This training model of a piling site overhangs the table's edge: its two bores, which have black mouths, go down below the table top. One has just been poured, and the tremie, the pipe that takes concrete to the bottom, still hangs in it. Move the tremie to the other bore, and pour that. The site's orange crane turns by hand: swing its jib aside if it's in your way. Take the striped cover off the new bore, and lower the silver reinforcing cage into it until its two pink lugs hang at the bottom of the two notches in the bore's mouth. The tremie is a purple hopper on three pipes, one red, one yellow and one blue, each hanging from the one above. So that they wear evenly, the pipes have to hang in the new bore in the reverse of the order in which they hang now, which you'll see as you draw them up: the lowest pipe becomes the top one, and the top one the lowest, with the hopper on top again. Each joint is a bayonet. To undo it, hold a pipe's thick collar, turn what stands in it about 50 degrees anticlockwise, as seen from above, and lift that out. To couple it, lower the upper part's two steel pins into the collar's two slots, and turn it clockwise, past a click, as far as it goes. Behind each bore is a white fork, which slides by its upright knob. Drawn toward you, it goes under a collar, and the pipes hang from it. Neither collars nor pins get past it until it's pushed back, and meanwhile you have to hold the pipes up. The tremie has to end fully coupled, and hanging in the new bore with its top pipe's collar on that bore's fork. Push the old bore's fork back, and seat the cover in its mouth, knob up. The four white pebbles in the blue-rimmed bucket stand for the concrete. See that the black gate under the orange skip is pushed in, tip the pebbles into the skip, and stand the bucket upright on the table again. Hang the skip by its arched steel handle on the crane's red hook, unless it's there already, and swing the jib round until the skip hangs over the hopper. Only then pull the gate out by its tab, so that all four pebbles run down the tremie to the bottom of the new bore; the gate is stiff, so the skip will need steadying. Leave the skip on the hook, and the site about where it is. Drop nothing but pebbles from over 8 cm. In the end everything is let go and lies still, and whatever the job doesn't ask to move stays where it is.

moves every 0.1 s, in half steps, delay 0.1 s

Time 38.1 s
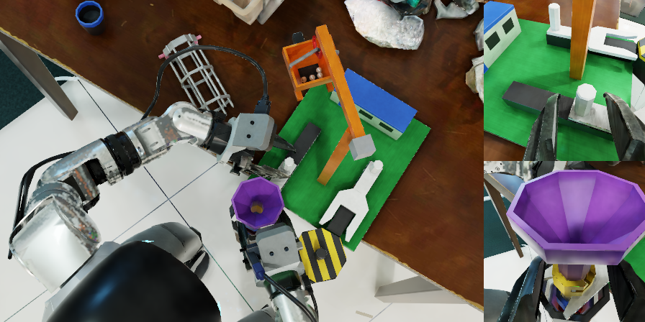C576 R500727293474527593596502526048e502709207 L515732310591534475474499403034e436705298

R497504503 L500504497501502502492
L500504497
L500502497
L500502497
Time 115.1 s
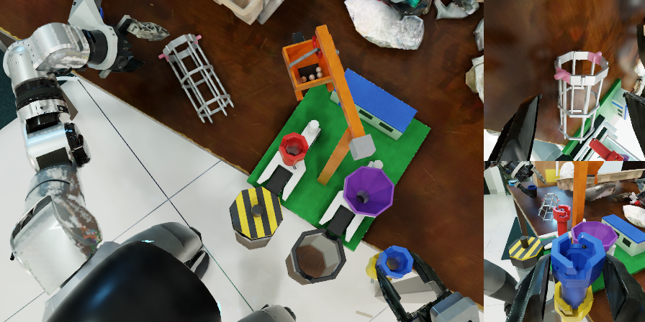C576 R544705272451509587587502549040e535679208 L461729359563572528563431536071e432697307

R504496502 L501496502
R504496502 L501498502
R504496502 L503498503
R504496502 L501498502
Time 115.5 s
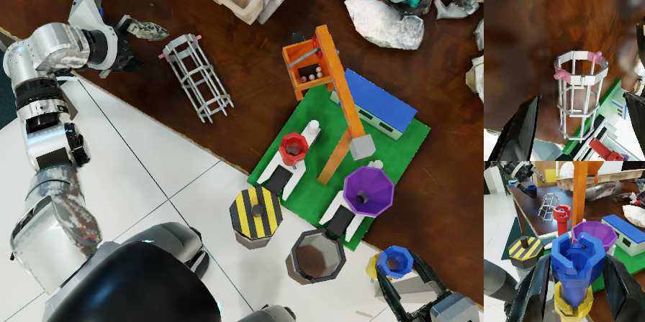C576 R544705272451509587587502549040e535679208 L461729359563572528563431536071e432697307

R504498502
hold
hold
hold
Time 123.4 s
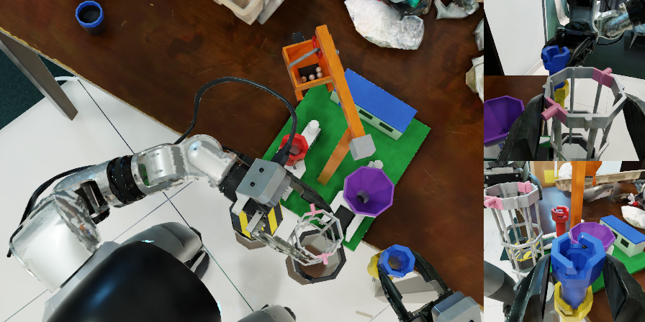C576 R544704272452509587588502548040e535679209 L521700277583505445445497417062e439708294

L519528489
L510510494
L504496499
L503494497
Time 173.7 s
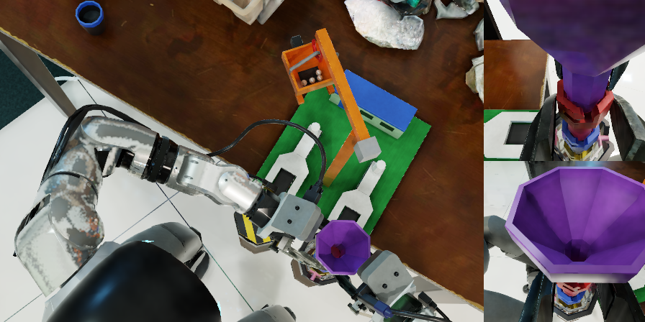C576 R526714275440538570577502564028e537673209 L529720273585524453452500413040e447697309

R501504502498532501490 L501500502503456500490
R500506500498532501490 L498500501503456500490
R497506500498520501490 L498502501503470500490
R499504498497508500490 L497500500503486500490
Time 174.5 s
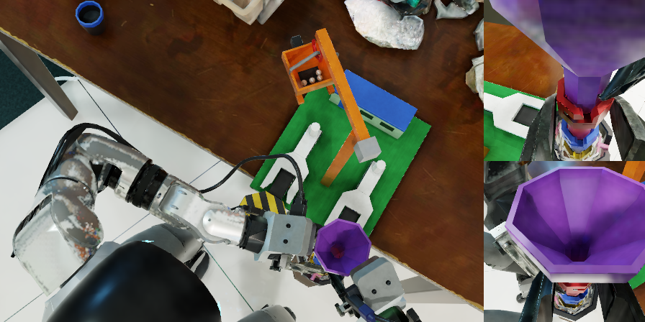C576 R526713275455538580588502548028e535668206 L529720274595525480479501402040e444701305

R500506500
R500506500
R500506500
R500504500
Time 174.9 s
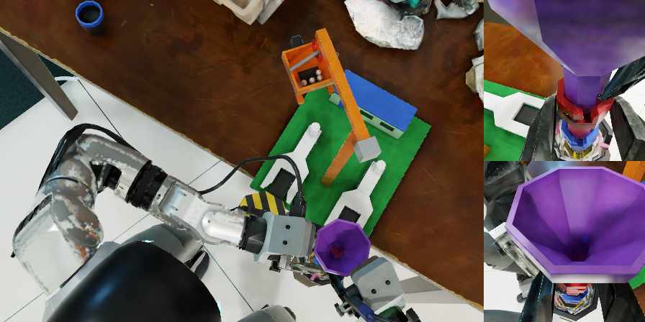C576 R526714275455539580588502548028e535668206 L529720274595525481480502402040e444701305

R500504500
hold
hold
hold
hold
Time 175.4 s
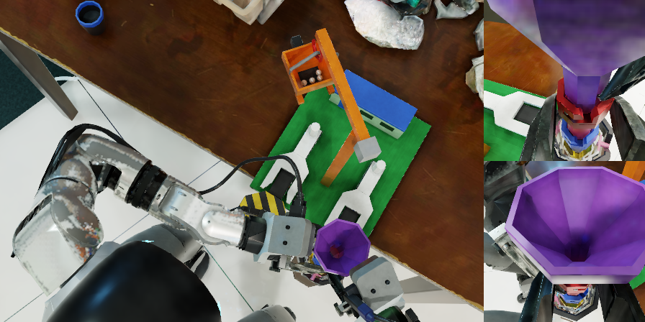C576 R526714275455539581588502548028e535668206 L529721274595525481480502402040e444701305

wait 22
R500496500
R502492499
R503492500500500500514
R501494502501502502511
R501494502501500502509
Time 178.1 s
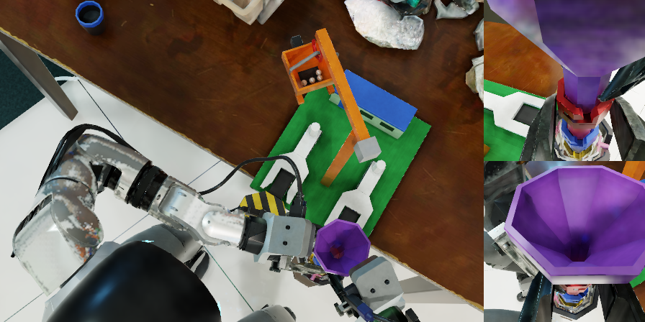C576 R527714275456540580588502547033e535668205 L529720274595524481480502402040e444701305

R496490501 L498508504
R494490500 L498508504
R496490501 L498508504
R509480477 L498508504
R522468452 L498508504
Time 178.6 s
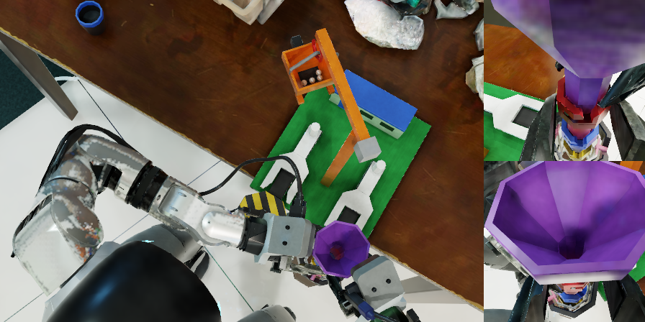C576 R527714275457541581589503546038e535668205 L529720274595524481480501402040e444701305

R551470461502502499500 L498508504
R568482483502504499500 L498508504
R571512539497508497500 L498508504
R568534578493510495500 L498506504
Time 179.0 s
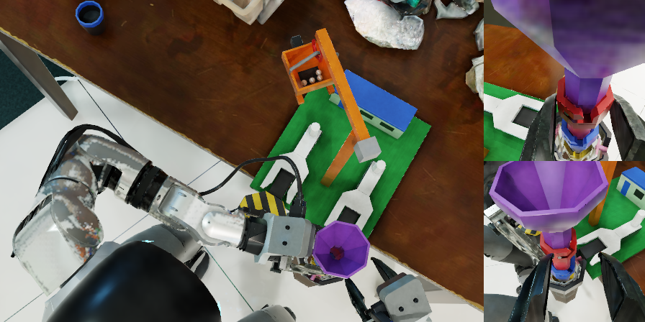C576 R536712271459542581590503544038e535666206 L529720274595524481480501402040e444701305

R561550603490512495500 L498508504
R565560600485514492500 L498506504
R560556594488514492500 L498524504503488503490
R555552585488512492500 L498542504503474503490
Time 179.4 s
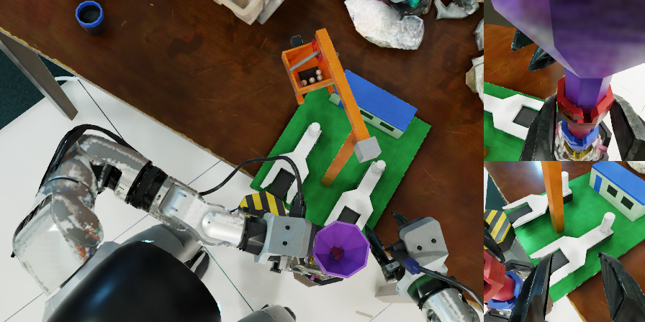C576 R545721289465546582592503538038e539678218 L529720274595524481480501402040e444702304

R534542561492506494500 L498554504502466506490
R515530545496502495500 L500554506504466505490
R506510519 L500536506503480503490
R501496510 L497520503504492502490
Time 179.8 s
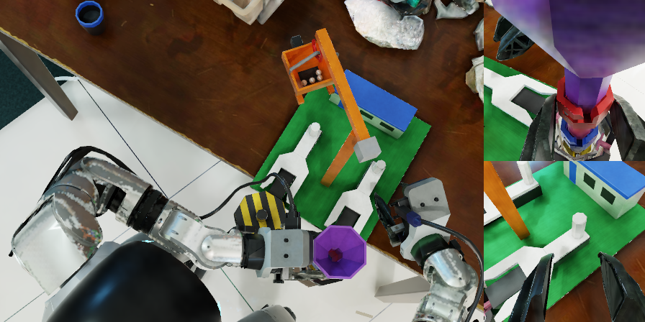C576 R550729300471551581595503533038e539685231 L529727274597526498498502400040e444706298

R501486504 L496508501
R498486507503496497500 L496506498
R495486507504496499500 L496506498
R494486505504494499500 L496506498
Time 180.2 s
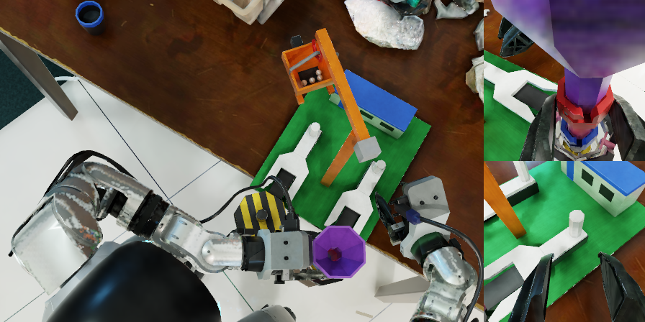C576 R551730300472552580595502532038e539686232 L529728274597526501500503400040e445707297

R497484505504494499500 L497506500
R497486505504494499500 L499504498
R497486505504496499500
R495486507506496498500
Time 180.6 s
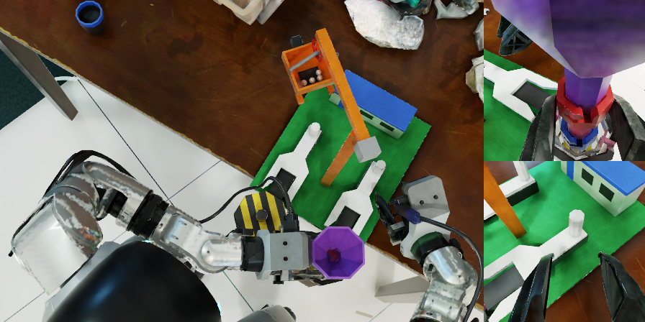C576 R551730300472552580595502532038e539686232 L529729274596526501500503400040e444707297

R495484507506494498500
R494486505504494499500
R495486504504494499500
R495486504504494499500
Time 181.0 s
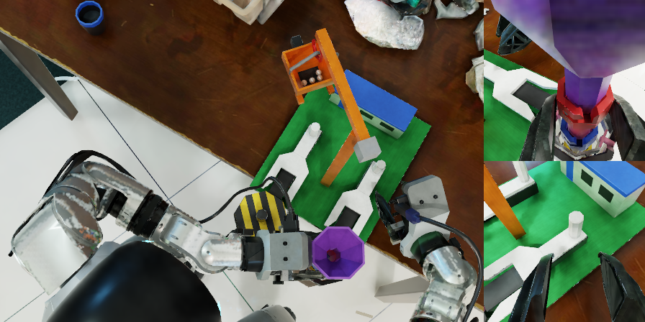C576 R551730300472552581595502532038e539686232 L529729274596526501500503400040e444707297

R495486504504494499500
R495486504504494499500
R497486505504496499500
R497486505504496499500
R497486505504496499500
R495486504504494499500
R495486504504494499500
R497488505504496499500
R498488504
R498488504
R498488504
R497490505
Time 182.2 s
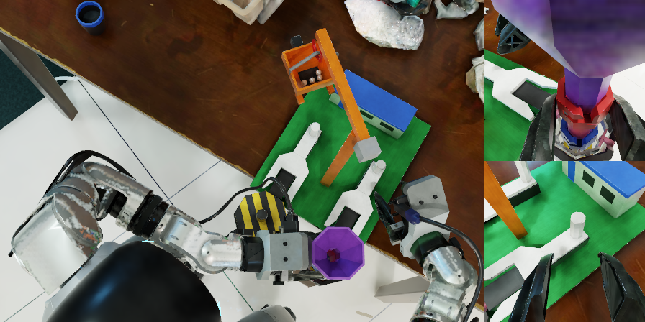C576 R550730300471552580595502533038e539685232 L529729274596527501500503400040e445707297

R498490504
R498490504
R498490504
R498490504
R498490504
R498490504
R498490504
R498490504
R498490504
R498490504
R498490504
R498490504
R498490504
R498490504
R498490504
R498492504
R498492504
R498492504
R498492504
R498492504
R500492503
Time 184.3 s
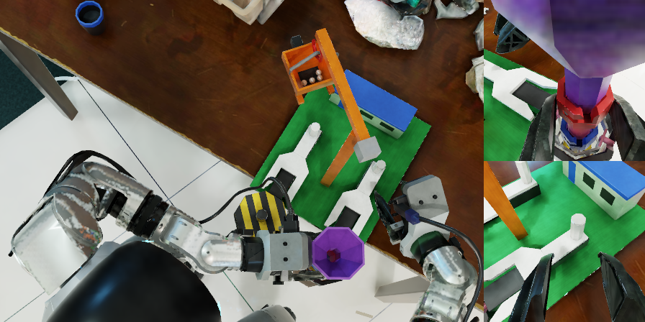C576 R550729301471552581594501533038e539685232 L529729274596527501500503400040e445707297

R500494503
R500496503
hold
hold
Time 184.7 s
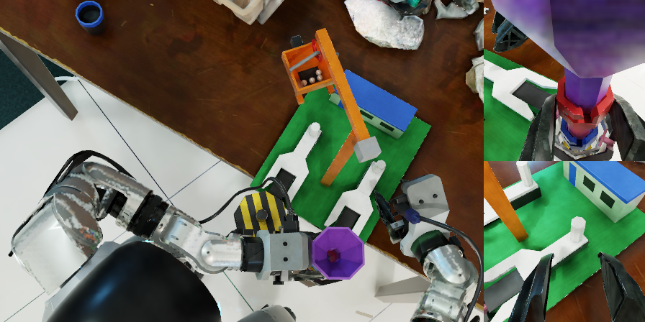C576 R550728301471551581594501534038e538686233 L529729274596527501500503400040e444707297

hold
R494512524 L498500501497500500490
R485526547
R483532554
R496532538
R502522517
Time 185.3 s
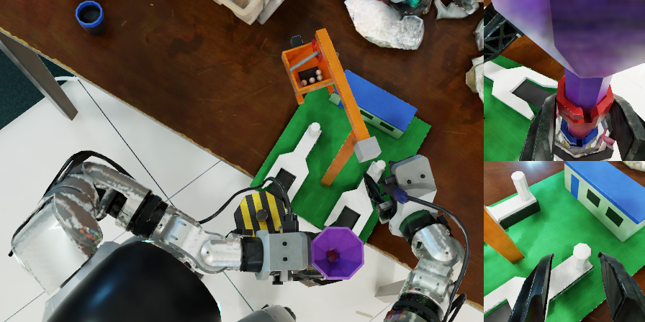C576 R547731309469549582594502534038e536688240 L529729274596527501500503400040e444707297

R503512503
R505506496497500497480
R499504498497498500480
R499504498497498500488
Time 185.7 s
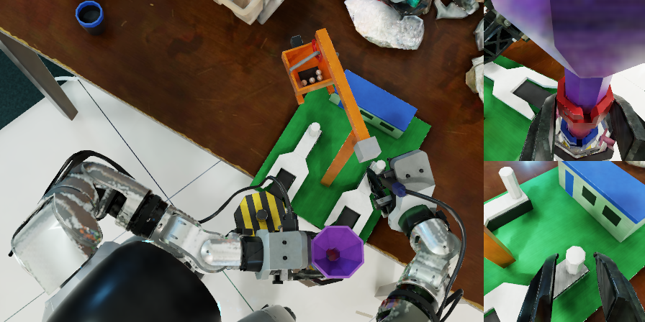C576 R548733311471550581594501533025e535689243 L529729274596527501500502400040e444707297

R499504498
R499504498
R499504498
hold
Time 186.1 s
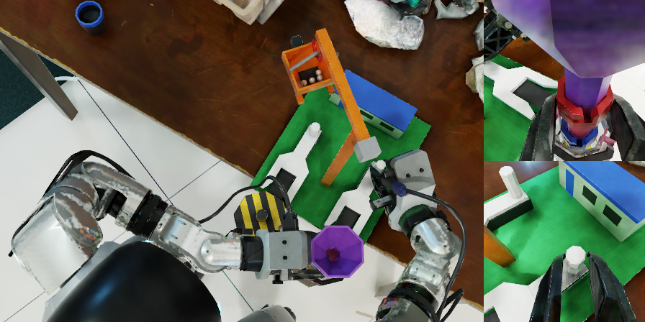C576 R548733311470550581594501534018e535689243 L529729274596527501500502400040e444707297

R488502484499492498500
R480502467499484498500
R464504452499474498500
R451506447498468501500
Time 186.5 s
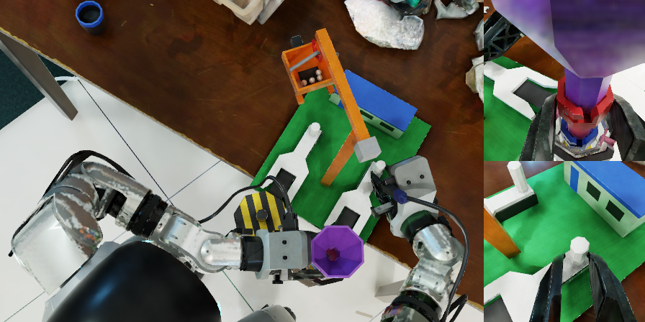C576 R547733307468551580593500537018e536689240 L529729274596527501500502400040e444707297

R449506441498464501500
R448506440500464503500
R448504447500466503500
R451504453500470503500
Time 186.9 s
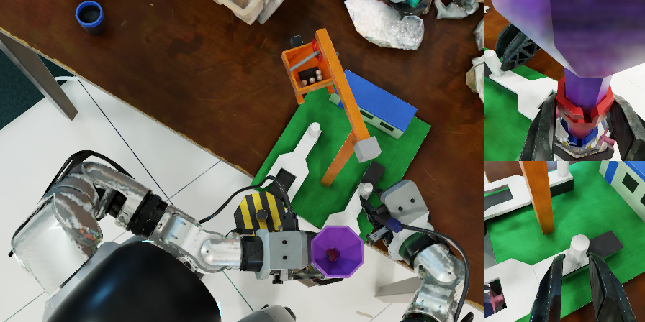C576 R542733298456551574586500552018e537688234 L529729274596527501500502400040e444707297

R462504472498478504500
R471506485498486504500
R479506494498492504518 L500508500
R486506496500496503518 L500514500
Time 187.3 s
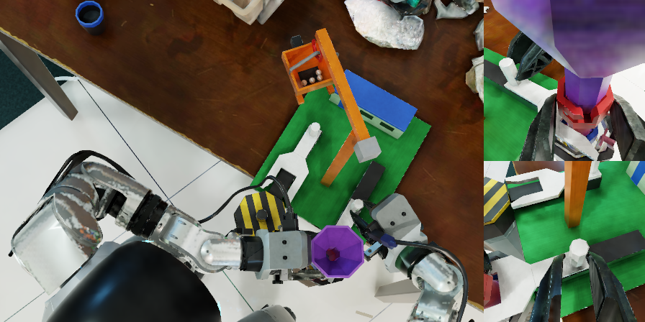C576 R538732293448551569580500560022e538688231 L529729274596527501500502400040e444707297

R495506504498498501510 L501520502
R504506510 L502518499
R516496494 L500520497
R527484474 L499520496
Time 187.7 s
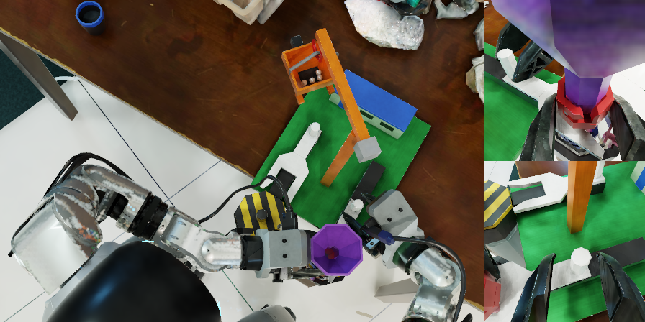C576 R537733295446550568579500562035e537688232 L529732275596527501501501400040e444707296

R529478464 L499512496
R520476472 L500506497
R510486484 L500502494
R503494492 L500502497
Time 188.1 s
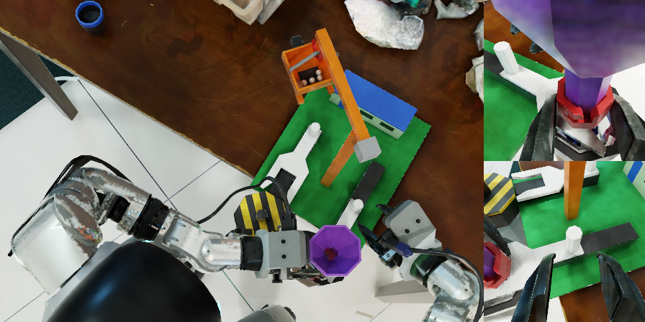C576 R542729290447552567579500562035e538686231 L529734275596527501501501400040e444708295

L500502497
L499500496
hold
L499500496
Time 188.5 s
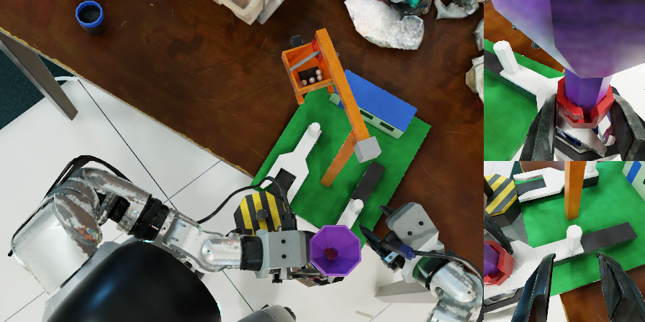C576 R543729289447551568579500562035e539686230 L529734275596527501501501400040e444708295

L500500494
L500500494
hold
hold
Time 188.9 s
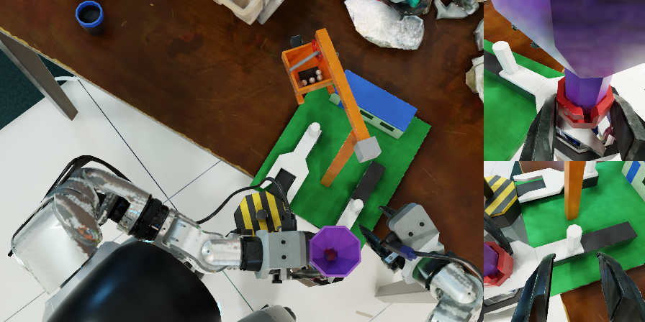C576 R543729289447550568579501561035e539685229 L529734275596526501500502400040e444708295

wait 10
R496468493497508497500 L500500500498500501525
R492438488493518492500 L500500500498500501525
R481398482488528489500 L501500502498500501522
R463378487488532489500 L498502501
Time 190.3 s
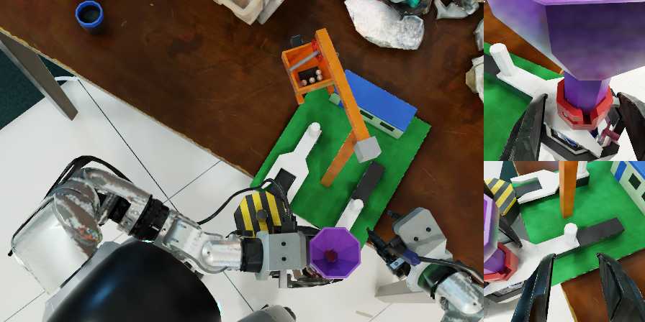C576 R544722286455555571584499554035e540678222 L529734274597526500500502400061e444707295

R451366495493530480500 L476478503
R437368507498524473500 L453454504
R419384528509508455508 L422428517497502500500
R410400543515498442508 L408412525496506498500
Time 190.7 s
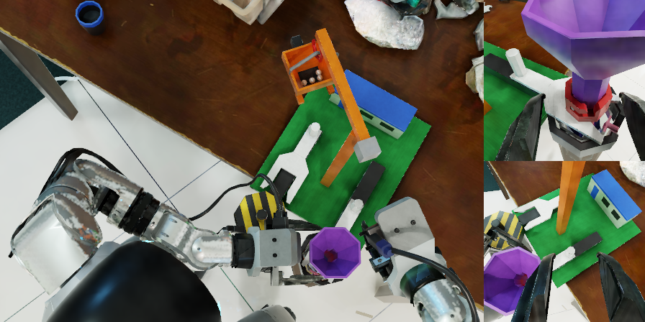C576 R537698286477562575591486539037e537660211 L524729276597526501500503400064e439704299

R404410554519490433505 L402412548496508498500
R411412556521490429500 L407406557492510494500
R422422554522494428500 L416426581492510494500
R438430554521498426500 L426438601492508491500
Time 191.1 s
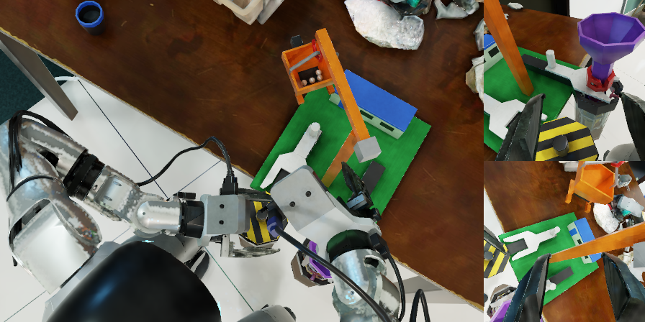C576 R519680296494556583574447541043e539655221 L507716286596527496495504400064e424688308

R470450560524510427500 L432446614492508491500
R498470568526520430500 L433452627495506491500
R523488573532528433500 L433452633496504490500
R533492575534528433500 L428456637498504491500
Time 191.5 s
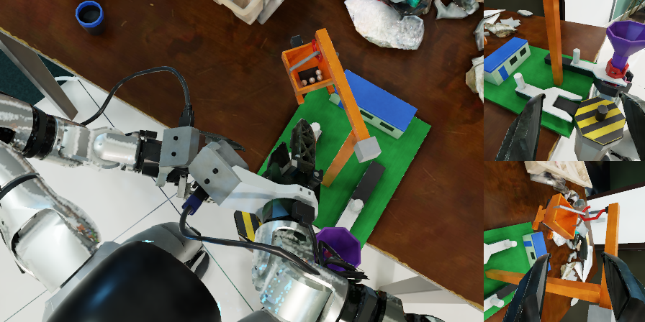C576 R510672307516540590543415530043e536647245 L494707304597523488487500401064e415669310

R537494574536528437500 L430460633500502494500
R538492571537526439500 L433464627502500496500
R533482556533520450500e455504552 L447468607
R525482541527516461500e465500536 L455472592503496497500
